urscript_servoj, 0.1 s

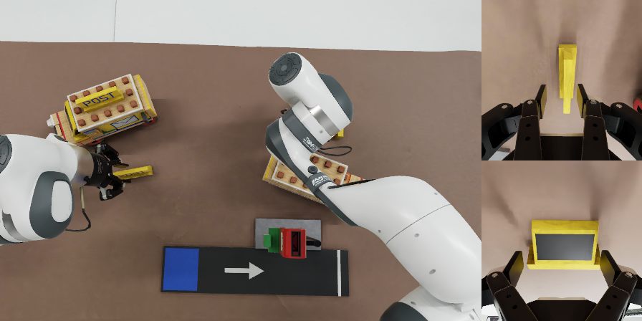R joints 12 51 15 -64 -39 97 -52, 697 -258 37, -4 -50 -86, 100 -6 -1, 86. L joints 1 7 -13 -129 -19 138 -94, 539 295 65, 3 -25 -97, 98 18 -2, 40. Camera 450 10 878, 15 -2 -99, 0 -100 2
servoj([0.2017, 0.8909, 0.2607, -1.1148, -0.6733, 1.6855, -0.9080]) # right
rq_move(5) # right
servoj([0.0233, 0.1168, -0.2205, -2.2486, -0.3392, 2.4103, -1.6439]) # left
rq_move(137) # left

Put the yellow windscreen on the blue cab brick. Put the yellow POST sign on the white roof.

servoj([0.1844, 0.8899, 0.2571, -1.1491, -0.6753, 1.7366, -0.8954]) # right
rq_move(4) # right
servoj([0.0154, 0.1647, -0.2232, -2.2385, -0.3426, 2.4588, -1.6440]) # left
